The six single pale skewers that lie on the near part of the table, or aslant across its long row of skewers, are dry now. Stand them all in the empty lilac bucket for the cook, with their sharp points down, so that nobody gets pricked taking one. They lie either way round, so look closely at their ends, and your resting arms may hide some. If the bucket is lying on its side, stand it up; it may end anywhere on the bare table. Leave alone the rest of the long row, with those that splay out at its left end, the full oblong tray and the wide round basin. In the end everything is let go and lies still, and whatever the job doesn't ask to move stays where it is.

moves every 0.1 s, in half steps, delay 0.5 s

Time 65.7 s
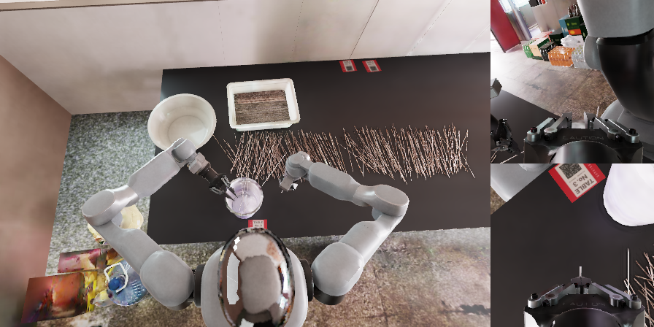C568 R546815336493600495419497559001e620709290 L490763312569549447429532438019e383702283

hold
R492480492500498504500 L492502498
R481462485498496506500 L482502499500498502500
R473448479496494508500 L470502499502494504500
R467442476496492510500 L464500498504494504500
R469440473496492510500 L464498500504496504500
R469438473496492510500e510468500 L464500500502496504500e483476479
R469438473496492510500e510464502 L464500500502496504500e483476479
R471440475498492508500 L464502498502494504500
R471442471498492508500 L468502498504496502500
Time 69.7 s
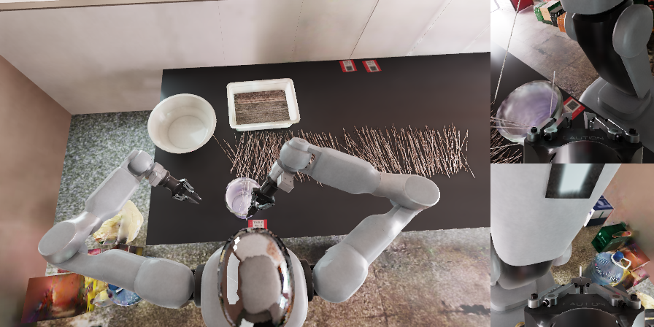C568 R497727284446562443416465541001e621683296 L451767310569563465437529428019e369689256

R492566534484506503500 L494500500
R496566532492506500500 L494500500502498500500
R497566528 L494500502
R495566528498502500500
R495568528498504502500 L498500500
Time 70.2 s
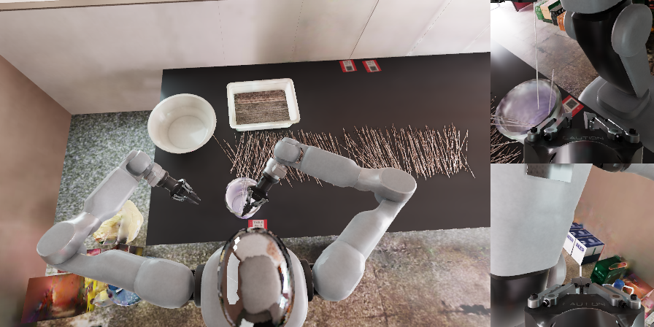C568 R493738288442539428419474552001e614692302 L449767310569564466438528427019e368688256

R497568528
R497566528
R497540516
R499536514498504500500
R499538516
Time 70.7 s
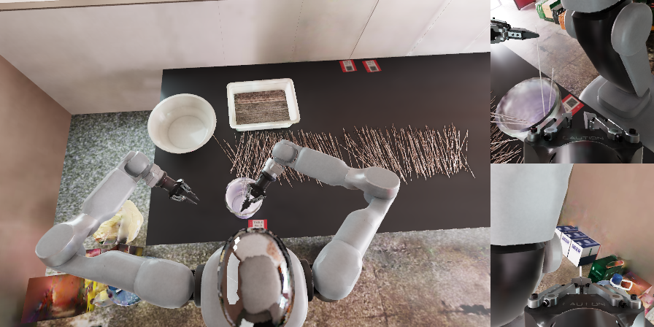C568 R492755295439536429420475555001e609701304 L449767310569564467439529426019e368688255

R499542516 Le500488504
R499528512 Le500488504
R498522508
R498520508500502500500
R498520506
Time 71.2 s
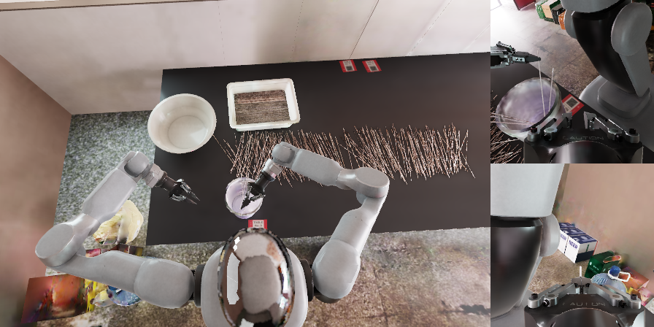C568 R491767300438535430422475557001e606706306 L448767310569564467439529427019e368688255

R498516506
R498514504
R498514504
R500516504
R500514504500502502500
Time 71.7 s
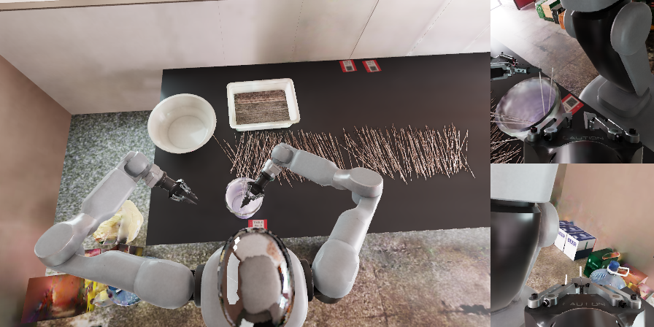C568 R491772303437535430422475558001e603709306 L448767310569564467438529427019e368687255

R500508502
hold
hold
hold
R500500502500500500519
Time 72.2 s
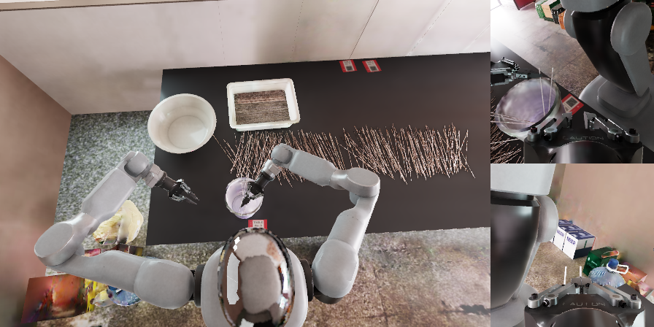C568 R491775304437535431423475558001e602711307 L448767310569564467438529427019e368686255

R500500502500500500519
R515480517506500494516
R530462533512500489505
R538458548518502489500
R538466548516502489500
R542476550514504489500
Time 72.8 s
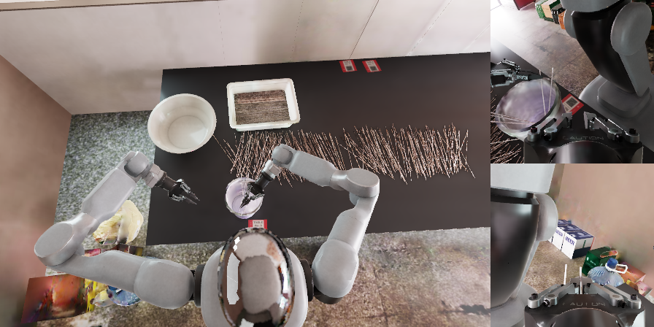C568 R491776304436535431423475559014e603710306 L448767310569564467439529427019e368686255

R543484554514504489500
R545492554514504489500
R543494556514504489500
R545498558514504489500
R545500558514504489500
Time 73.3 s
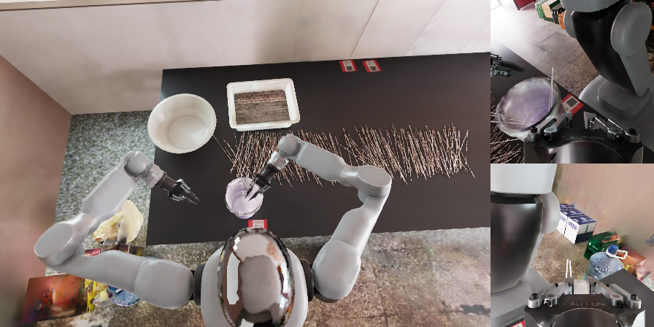C568 R500769314439548437422476557019e607702306 L448767310569564467439529427019e368686255

R545506558514506489500
R543510556514506489500e500470504
R543516554511504487500e496470508
R543520554511504487500
R539526552513504487500
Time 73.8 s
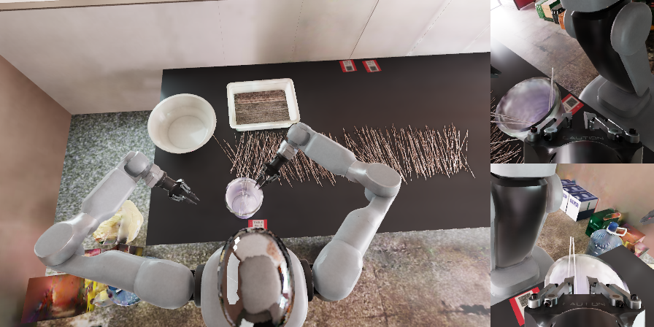C568 R512769327443560445421477557019e610695305 L448767310569564467439529427019e368686255

R537532552513504487500
R530534551511502487500
R528538551511502485500e479490517
R526542549511502485500e477490517
R528542547511502485500
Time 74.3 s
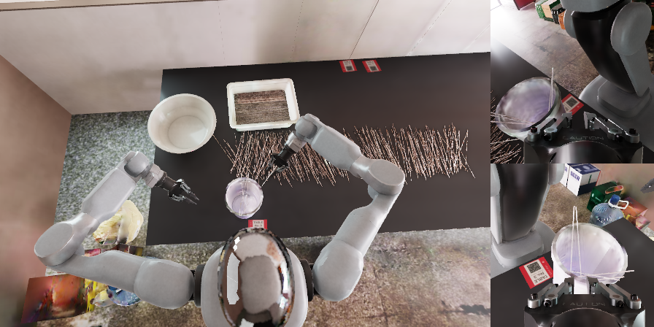C568 R521773339447571453421479557019e610691306 L448767310569564467439529427019e368686255

R526544547511502487500
R524546545509502488500
R524550543509504486500
R524550543509504486500
R524550543509502486500
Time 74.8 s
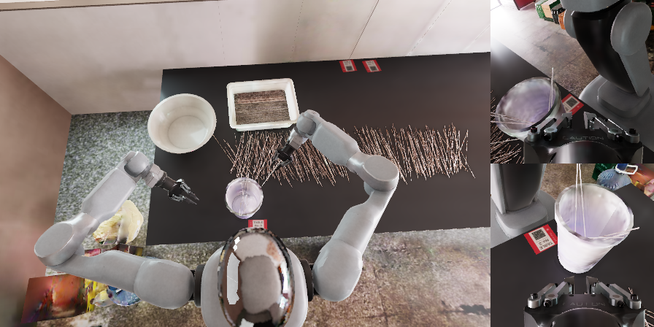C568 R530784353457582463419483557019e605690309 L448767310569564467439529427019e368686255

R522550543511502485500
R522550541511502485500
R524550541509504486500
R522552541509504486500
R524552541511502485500
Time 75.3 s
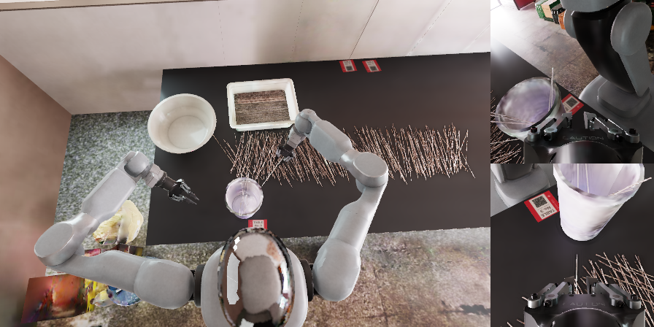C568 R536796364467590472418487557019e599693313 L448767310569564467439529427019e368686255

R524552541511502485500
R524552541511504485500
R524552541511504485500
R526552541511502485500
R526552541511502485500
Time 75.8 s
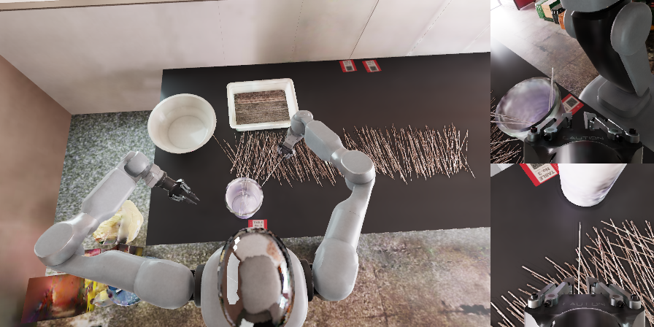C568 R542809375478596483418492556019e592697316 L448767310569564467439529427019e368686255

R526552541513504485500e464538502
R526554541513504485500e466540500
R522552537513502487500
R513530523508502492500
R515526519508502492500
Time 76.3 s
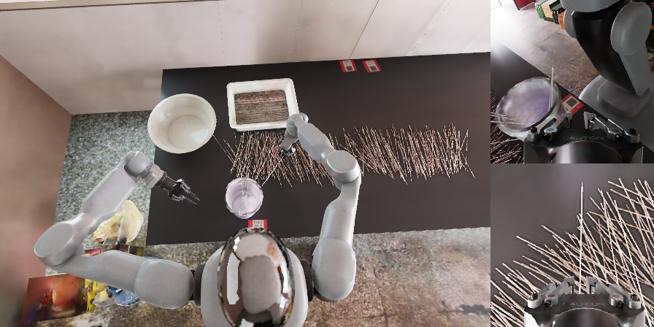C568 R548822386491599493418496557019e583703318 L448767310569564467439529427019e368686255

R517528525510502492500
R515534519510502492500
R513522513506502494500
R511516512504502494500
R507514514506500496500
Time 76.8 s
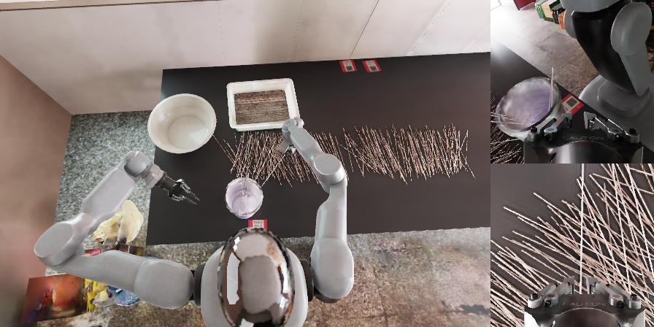C568 R553832394501600504419498558019e575711318 L448767310569564467439529427019e368686255

R507514512506500496500
R510512510504502496500
R504512510504502496500
R506512508504500496500
R506512508506500496500
